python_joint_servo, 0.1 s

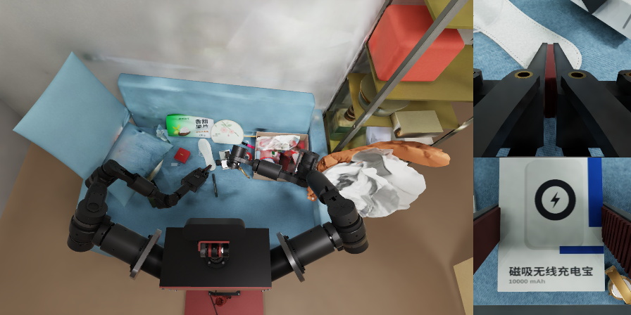R joints -37 87 40 -64 19 69 61, 555 -10 40, 51 10 -85, 22 -98 2, 71. L joints 33 67 24 -87 27 60 -133, 510 94 24, 74 -43 -52, -50 -86 0, 0. Camera -178 -43 1491, 46 -1 -89, 0 -100 2
right.servo_j([-0.645, 1.525, 0.690, -1.125, 0.324, 1.196, 1.060])
right.gripper.move(0.071)
left.servo_j([0.575, 1.165, 0.424, -1.519, 0.473, 1.052, -2.327])
left.gripper.move(0.000)

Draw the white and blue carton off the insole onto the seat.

right.servo_j([-0.653, 1.485, 0.683, -1.199, 0.339, 1.230, 1.074])
right.gripper.move(0.061)
left.servo_j([0.572, 1.163, 0.422, -1.527, 0.454, 1.046, -2.317])
